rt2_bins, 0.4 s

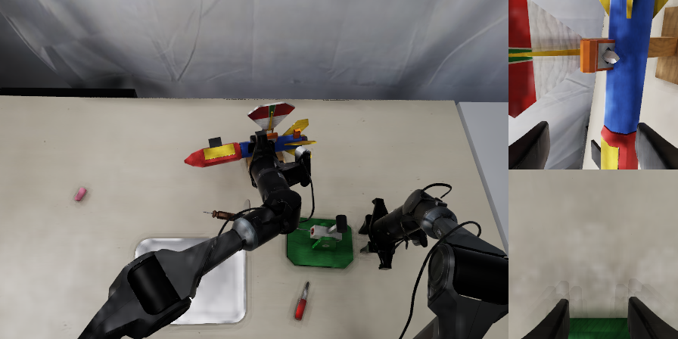R 294 -320 26, 3 23 -97, -100 7 -2, 40. L 451 -51 181, 86 18 -48, -47 -11 -88, 58. Camera -4 -3 926, 48 -5 -88, -2 -100 4

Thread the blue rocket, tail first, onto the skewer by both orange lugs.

0 128 128 128 128 129 127 151 128 128 128 128 128 128 104
